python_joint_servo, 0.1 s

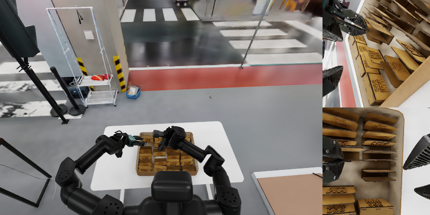R joints -61 -16 62 -86 10 58 75, 502 38 141, 0 40 -92, 100 0 0, 3. L joints -80 63 -83 -100 -101 -36 22, 534 151 220, 35 -69 -64, 78 59 -21, 49. Camera -98 42 1249, 69 -3 -72, -5 -100 -1
right.servo_j([-1.059, -0.272, 1.078, -1.502, 0.171, 1.004, 1.305])
right.gripper.move(0.003)
left.servo_j([-1.390, 1.100, -1.449, -1.738, -1.761, -0.636, 0.386])
left.gripper.move(0.049)

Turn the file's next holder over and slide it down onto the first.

right.servo_j([-1.073, -0.288, 1.010, -1.552, 0.138, 1.079, 1.335])
right.gripper.move(0.000)
